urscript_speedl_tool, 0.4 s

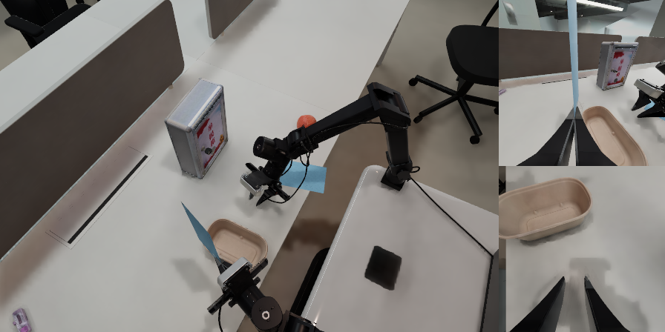R 19 913 449, -46 75 -47, -68 4 73, 29. L -73 774 216, -66 7 75, 75 -1 66, 2. Camera 956, 0 85 53, 100 0 0

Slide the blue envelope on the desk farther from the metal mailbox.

speedl(in_tool([-0.094, 0.105, -0.084, -0.84, -0.05, 0.95]), a=5) # right
rq_move(232) # right
speedl(in_tool([0.000, 0.000, 0.000, 0.00, 0.00, 0.00]), a=5) # left
rq_move(255) # left
